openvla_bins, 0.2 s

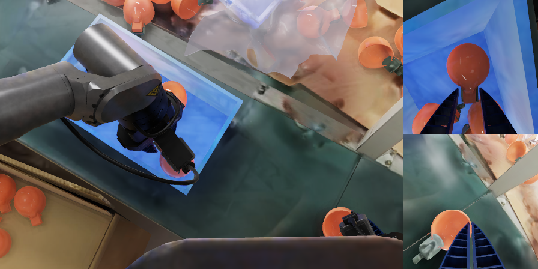R 273 152 873, -1 -48 87, 85 -46 -24, 3. L -77 11 938, 13 37 92, -75 64 -15, 33. Camera 930, 0 -29 -96

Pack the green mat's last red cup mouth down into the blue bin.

128 126 119 127 128 128 0 128 121 104 128 128 127 81
